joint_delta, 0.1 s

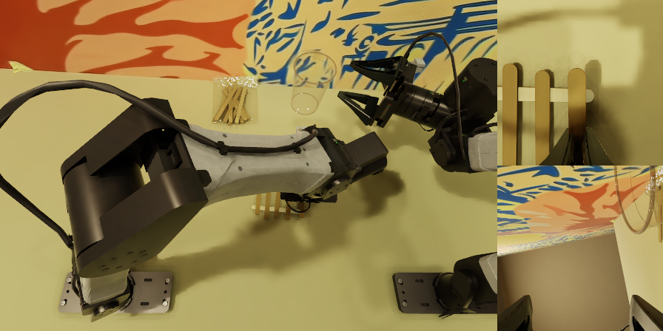R joints 8 94 31 60 -54 100, 352 -122 184, 46 89 -2, -19 7 -98, 64. L joints -66 116 81 -45 -15 -61, 205 -46 24, 29 -4 -96, -7 -100 2, 8. Camera -13 70 587, 43 0 -90, 0 -100 1

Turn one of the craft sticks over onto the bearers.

R500500500500500500501 L500501497501498501496
